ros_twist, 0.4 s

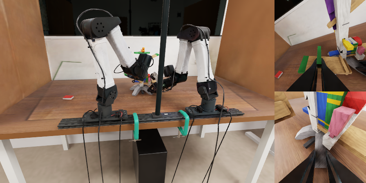R 332 -26 31, 56 67 -49, 76 -65 -1, 26. L 297 95 156, 96 18 -23, 9 -93 -36, 8. Camera -597 174 378, 93 -11 -36, -12 -99 0

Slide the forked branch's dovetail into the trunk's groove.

right_twist: {linear: {x: 0.000, y: 0.000, z: 0.000}, angular: {x: 0.00, y: 0.00, z: 0.00}}
right_gripper: {position: 0.015}
left_twist: {linear: {x: 0.024, y: 0.001, z: 0.001}, angular: {x: 0.01, y: 0.03, z: -0.01}}
left_gripper: {position: 0.000}
